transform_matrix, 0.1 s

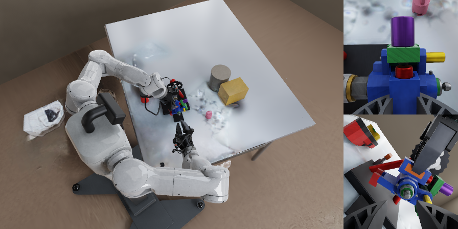R 376 -13 107, 37 93 -6, 53 -16 83, 31. L 410 91 139, 42 -17 -89, -39 -92 -1, 25. Camera -6 -449 1199, 30 41 -86, 81 -59 0
right matrix: -0.764 0.529 0.370 0.376 0.338 -0.161 0.927 -0.013 0.550 0.833 -0.056 0.107; gripper: 0.031
left matrix: 0.821 -0.388 0.420 0.410 -0.349 -0.922 -0.169 0.091 0.453 -0.008 -0.892 0.139; gripper: 0.025

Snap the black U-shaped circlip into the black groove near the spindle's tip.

right matrix: -0.767 0.545 0.339 0.366 0.349 -0.089 0.933 -0.021 0.539 0.834 -0.123 0.105; gripper: 0.045
left gripper: 0.000
